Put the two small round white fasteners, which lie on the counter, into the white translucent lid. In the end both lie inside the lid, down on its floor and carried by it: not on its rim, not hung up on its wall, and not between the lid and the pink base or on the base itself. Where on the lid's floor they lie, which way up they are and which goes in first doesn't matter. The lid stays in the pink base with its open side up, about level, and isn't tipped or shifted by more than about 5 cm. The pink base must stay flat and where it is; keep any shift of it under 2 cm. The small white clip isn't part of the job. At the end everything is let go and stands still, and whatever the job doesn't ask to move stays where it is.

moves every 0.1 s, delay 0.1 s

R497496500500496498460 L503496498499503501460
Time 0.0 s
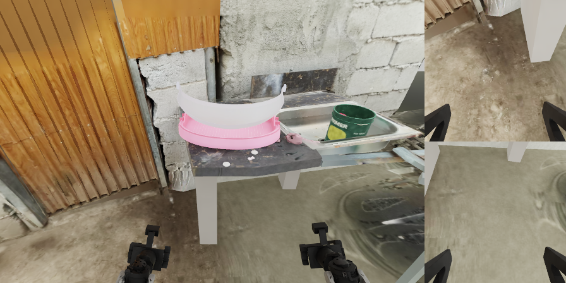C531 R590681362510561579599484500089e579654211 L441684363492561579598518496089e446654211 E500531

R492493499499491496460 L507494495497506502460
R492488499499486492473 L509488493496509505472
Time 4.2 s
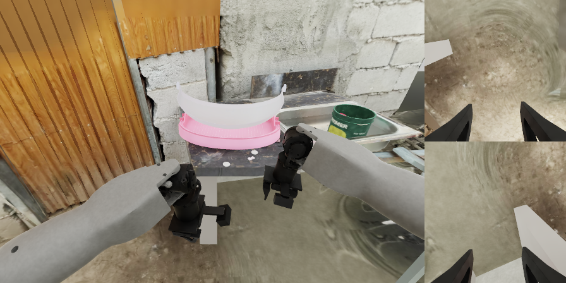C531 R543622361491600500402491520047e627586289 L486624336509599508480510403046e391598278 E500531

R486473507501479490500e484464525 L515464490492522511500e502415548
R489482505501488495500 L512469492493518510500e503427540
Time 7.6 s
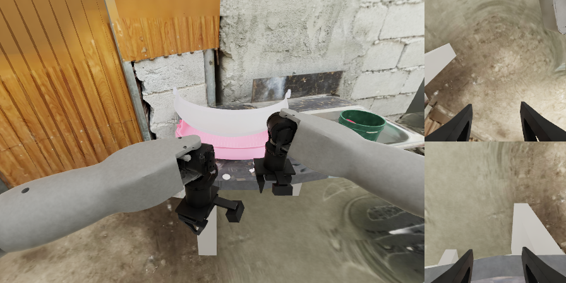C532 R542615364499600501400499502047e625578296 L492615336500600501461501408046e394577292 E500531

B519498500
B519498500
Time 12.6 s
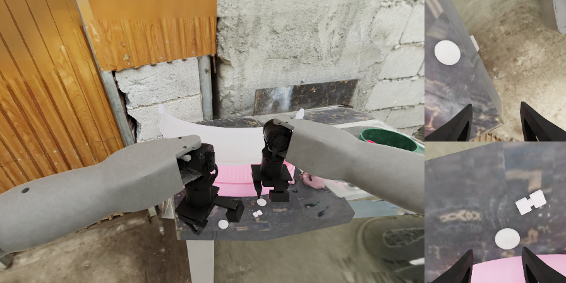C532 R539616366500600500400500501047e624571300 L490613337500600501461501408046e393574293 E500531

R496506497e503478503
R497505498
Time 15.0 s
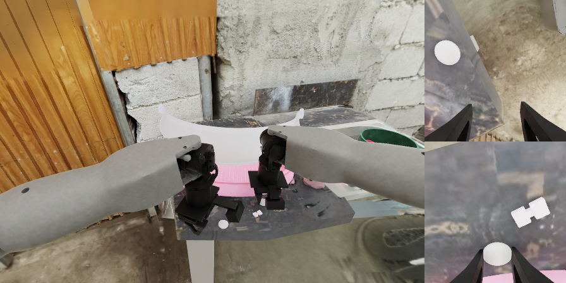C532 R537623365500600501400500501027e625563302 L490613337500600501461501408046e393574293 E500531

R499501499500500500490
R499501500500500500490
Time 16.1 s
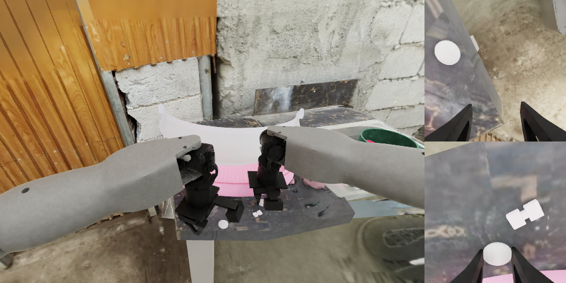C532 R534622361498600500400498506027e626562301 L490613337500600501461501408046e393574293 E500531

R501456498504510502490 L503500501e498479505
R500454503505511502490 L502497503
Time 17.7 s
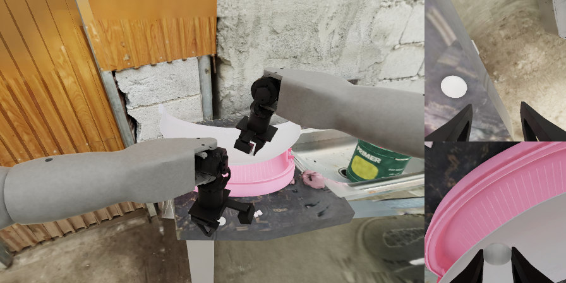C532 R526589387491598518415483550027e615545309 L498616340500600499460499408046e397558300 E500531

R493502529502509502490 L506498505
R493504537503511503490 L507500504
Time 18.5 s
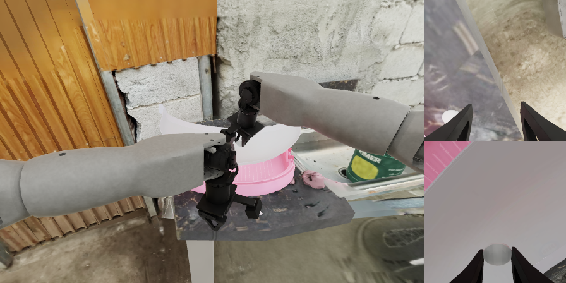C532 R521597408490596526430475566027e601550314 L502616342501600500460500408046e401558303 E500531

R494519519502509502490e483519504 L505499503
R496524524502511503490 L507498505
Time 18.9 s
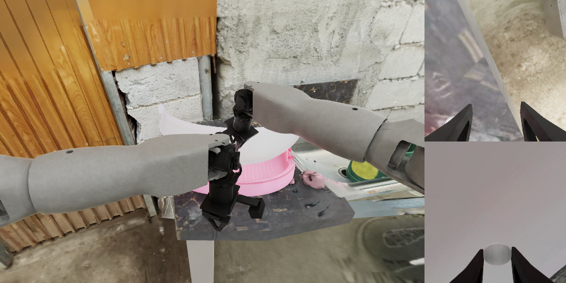C532 R519604415490595530438471573027e595555316 L504616343500600499460500408046e402557304 E500531

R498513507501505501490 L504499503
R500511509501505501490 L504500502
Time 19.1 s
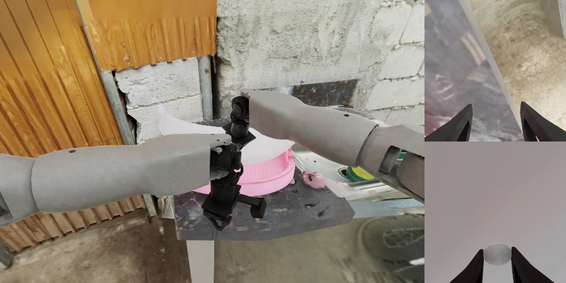C532 R518608416491595530440470575027e593558316 L504616343500600499460500408046e403557305 E500531

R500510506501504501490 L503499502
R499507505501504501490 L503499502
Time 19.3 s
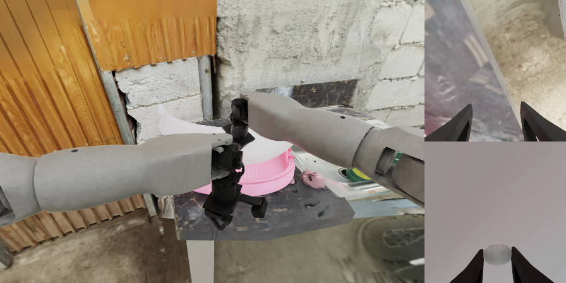C532 R518610418491594532443469576027e592559316 L505616343500600499460500408046e404557305 E500531

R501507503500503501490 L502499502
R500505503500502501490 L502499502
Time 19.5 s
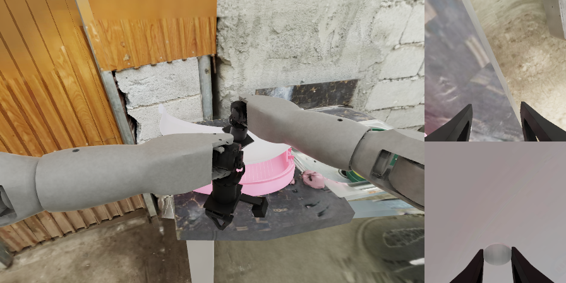C532 R517612419491594533445468577027e591560316 L505616343500600500460500408046e404557305 E500531

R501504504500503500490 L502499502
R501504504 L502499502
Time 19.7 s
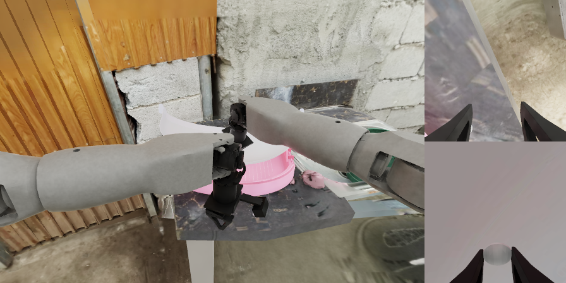C532 R517613419491594533447467578027e590561316 L506616344500600500460500408046e405557305 E500531

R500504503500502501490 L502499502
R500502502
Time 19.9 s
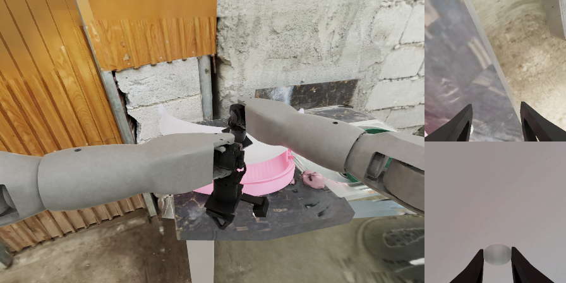C532 R517614420491594534448467578027e589562317 L506616344500600500460500408046e405557306 E500531

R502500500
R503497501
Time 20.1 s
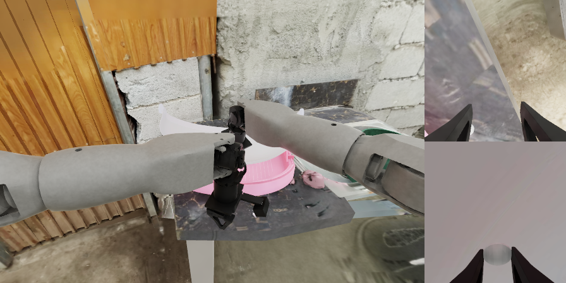C532 R517616420491594534448467579027e589562317 L506617344500600500460500408046e405557306 E500531

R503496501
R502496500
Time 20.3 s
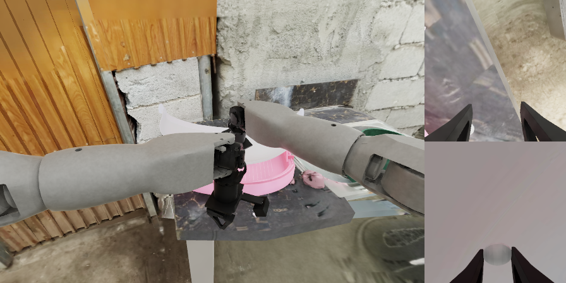C532 R517616420491594534448467579027e589562317 L506616344500600500461500408046e405557306 E500531

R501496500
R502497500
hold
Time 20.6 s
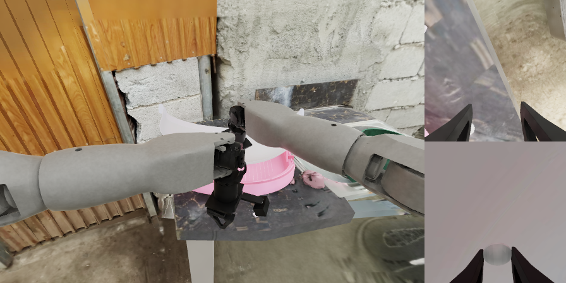C532 R517616420491594534448467579027e589562317 L506616344500600500461500408046e405557306 E500531

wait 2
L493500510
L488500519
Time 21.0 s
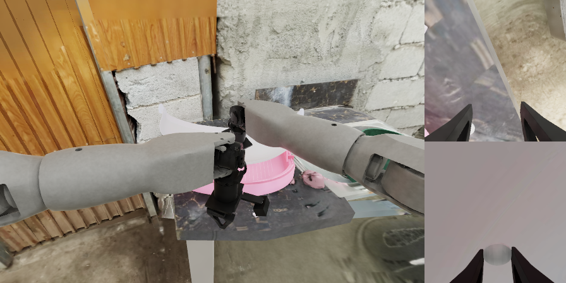C532 R517615420491594534448467579027e589562317 L506616345500600500461500408046e405557306 E500531

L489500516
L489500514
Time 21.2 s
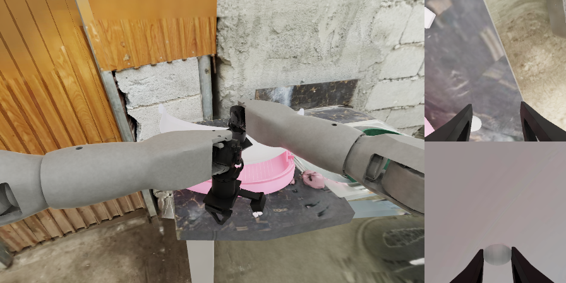C532 R517615420491594534448467579027e589562316 L504617348500600500461500408046e405557306 E500531

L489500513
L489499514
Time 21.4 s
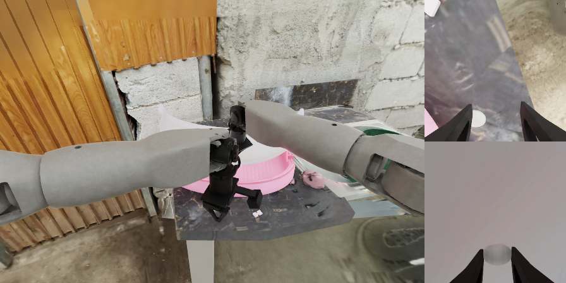C532 R517615420491594534448467579027e589562316 L503617350500600500461500408046e404557305 E500531

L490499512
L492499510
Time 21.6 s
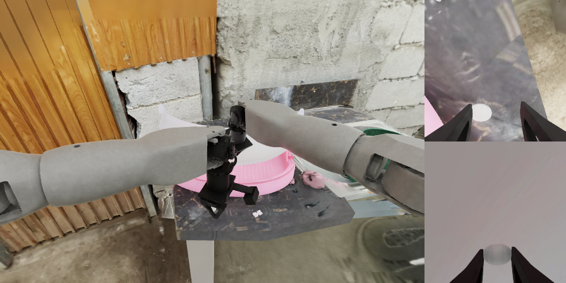C532 R517615420491594534448467579027e589562316 L501617353500600500461500408046e404557305 E500531

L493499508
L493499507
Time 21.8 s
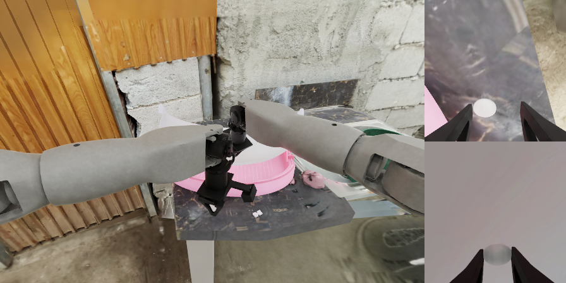C532 R517615420491594534448467579027e589562316 L500617355501600500461500408046e404557305 E500531

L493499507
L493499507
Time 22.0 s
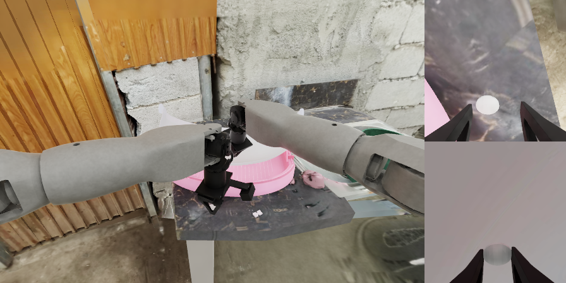C532 R517615420491594534448467579027e589562316 L499617356501600500461500408046e404557305 E500531

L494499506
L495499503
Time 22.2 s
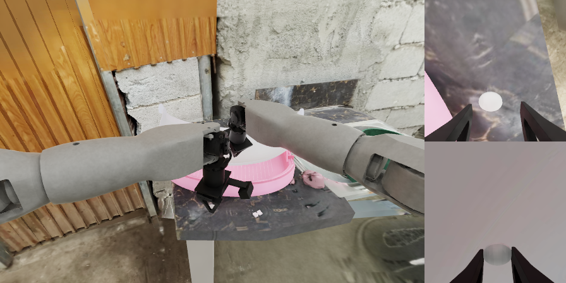C532 R517615420491594534448467579027e589562316 L499617358501600500461500408046e404557305 E500531

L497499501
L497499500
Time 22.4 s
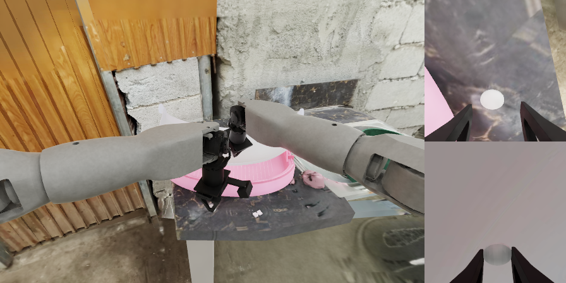C532 R517615420491594534448467579027e589562316 L498617358501600500461500408046e404557305 E500531

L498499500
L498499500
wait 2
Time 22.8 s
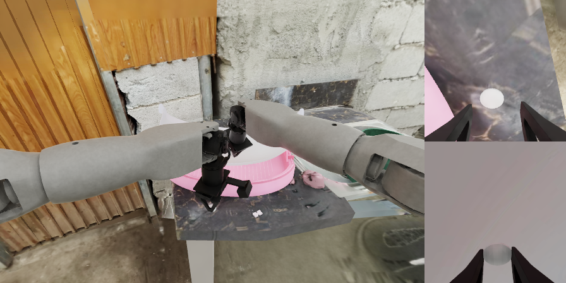C532 R517615420491594534448467579027e589562316 L498616358500600500461500408046e404557305 E500531

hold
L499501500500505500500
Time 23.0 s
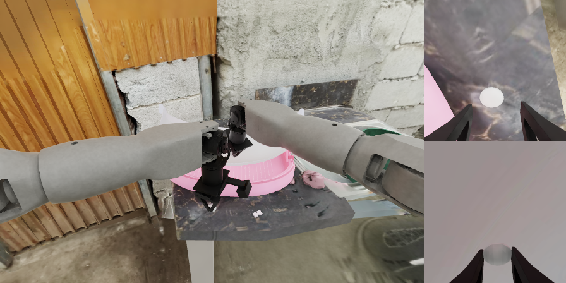C532 R517615420491594534448467579027e589562316 L498616358500600500461500408046e403557305 E500531

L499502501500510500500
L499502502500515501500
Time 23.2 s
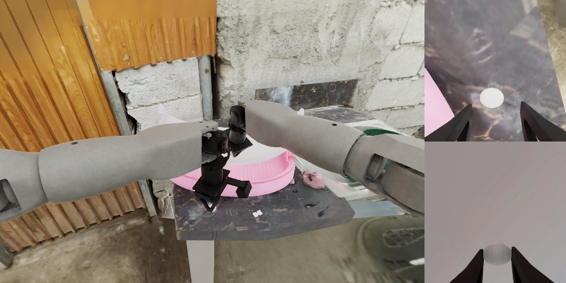C532 R517615420491594534448467579027e589562316 L498616358501600500455500411046e403557305 E500531

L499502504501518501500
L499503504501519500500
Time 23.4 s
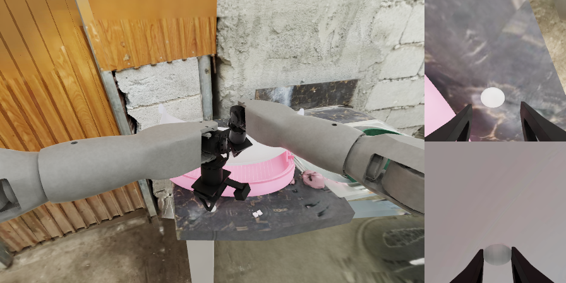C532 R517615420491594534448467579027e589562316 L497617359500600500444500417046e403556305 E500531

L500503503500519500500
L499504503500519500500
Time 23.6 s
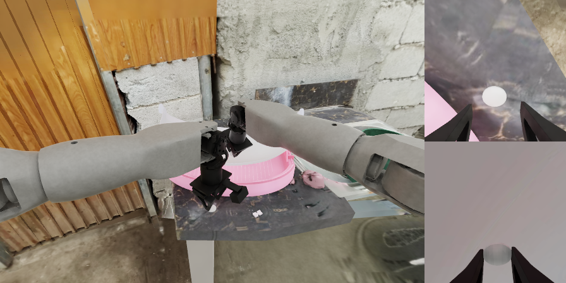C532 R517615420491594534448467579027e589562316 L497617359501600500433500426046e403556305 E500531

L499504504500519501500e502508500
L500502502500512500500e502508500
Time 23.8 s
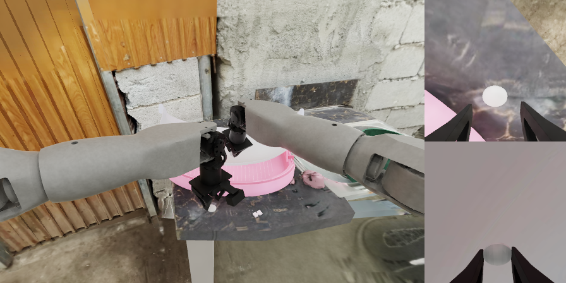C532 R517615420491594534448467579027e589562316 L497617360500600500425500434046e403556305 E500531

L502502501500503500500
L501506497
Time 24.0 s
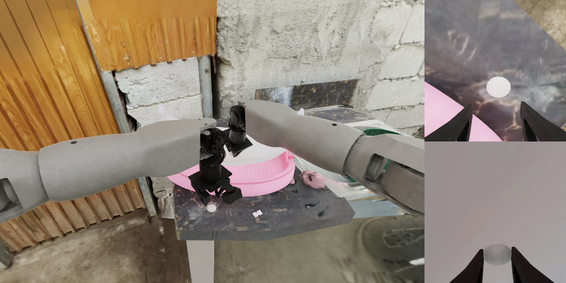C532 R517615420491594534448467579027e589562316 L496616361500600501421501439046e403557305 E500531

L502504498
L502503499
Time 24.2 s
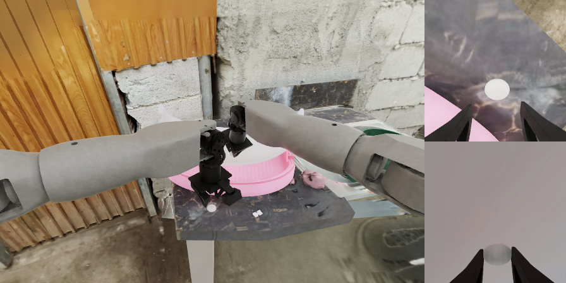C532 R517615420491594534448467579027e589562316 L496616361500600501421501439046e403557305 E500531

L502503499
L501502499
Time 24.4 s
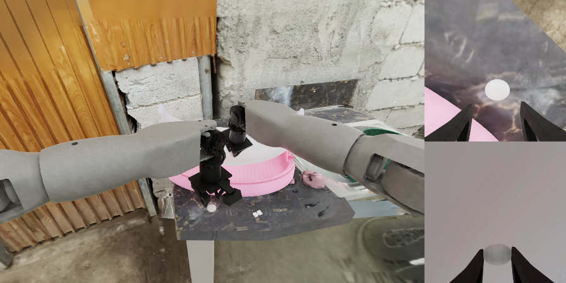C532 R517615420491594534448467579027e589562316 L497617361500600501421501439046e404557305 E500531

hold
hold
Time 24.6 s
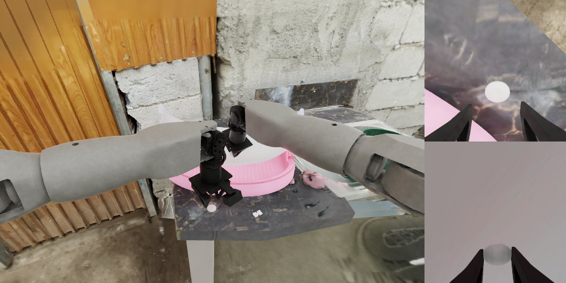C532 R517615420491594534448467579027e589562316 L497617361500600501421500439046e404557305 E500531

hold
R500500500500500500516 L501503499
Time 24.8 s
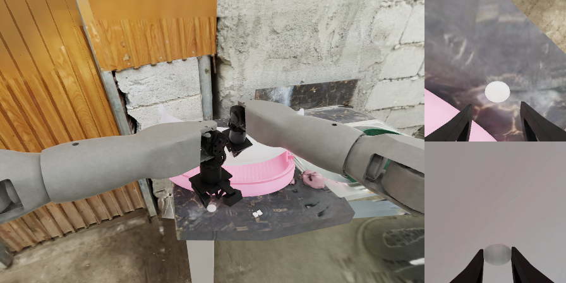C532 R517615420491594534448467579027e589562316 L497617361500600501421500439046e404558305 E500531

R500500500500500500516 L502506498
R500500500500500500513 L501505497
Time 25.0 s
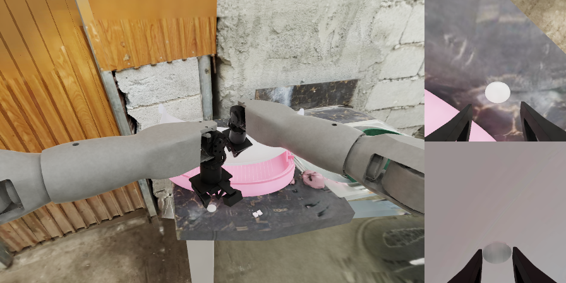C532 R517615420491594534448467579035e589562316 L497617360500600501421500438046e404558305 E500531

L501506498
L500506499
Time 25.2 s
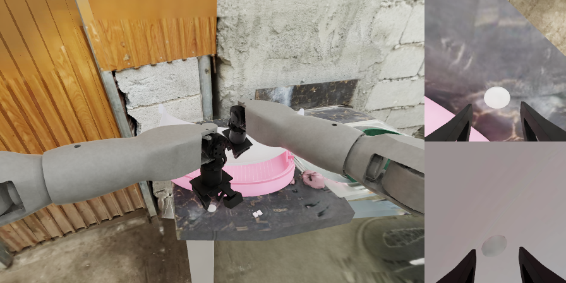C532 R517615420491594534448467579041e589562316 L497619360500600500421500438046e404558305 E500531

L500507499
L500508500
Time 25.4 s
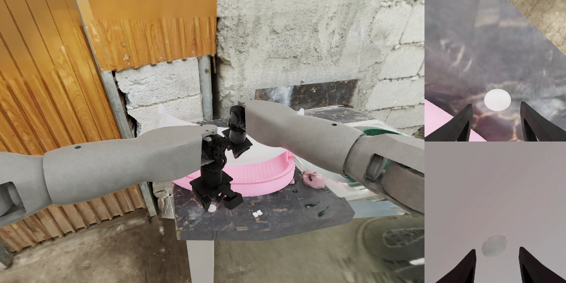C532 R517615420491594534448467579042e589562316 L497620360500600500421500438046e404559305 E500531

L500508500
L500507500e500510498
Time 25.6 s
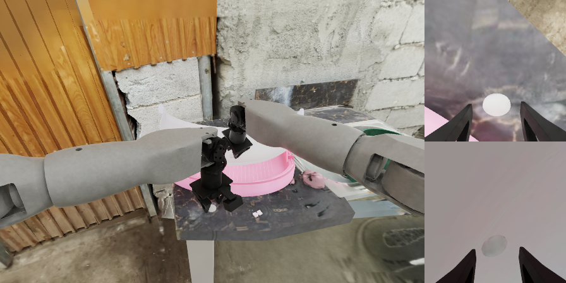C532 R517615420491594534448467579042e589562316 L497622360500600500421500438046e404560305 E500531

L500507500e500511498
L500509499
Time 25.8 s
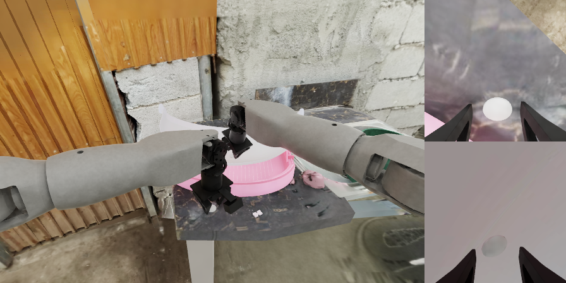C532 R517615420491594534448467579042e589562316 L497622360500600501421501438046e404561305 E500531

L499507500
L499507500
